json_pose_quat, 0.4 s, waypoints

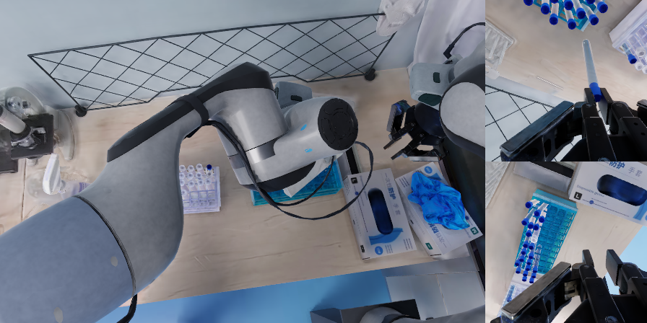R 387 -313 303, -10 23 -97, -92 -39 0, 22. L 469 -39 250, 35 24 -91, -54 84 1, 12. Camera 171 30 979, 33 -4 -94, -14 -99 0
{"right": {"position": [0.387, -0.313, 0.303], "rotation": [0.071, -0.827, 0.548, 0.105], "gripper": 0.022}, "left": {"position": [0.469, -0.039, 0.250], "rotation": [0.206, -0.275, 0.937, 0.067], "gripper": 0.012}}

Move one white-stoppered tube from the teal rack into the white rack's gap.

{"right": {"position": [0.385, -0.311, 0.304], "rotation": [0.071, -0.827, 0.547, 0.104]}, "left": {"position": [0.469, -0.045, 0.249], "rotation": [0.210, -0.279, 0.935, 0.065], "gripper": 0.000}}
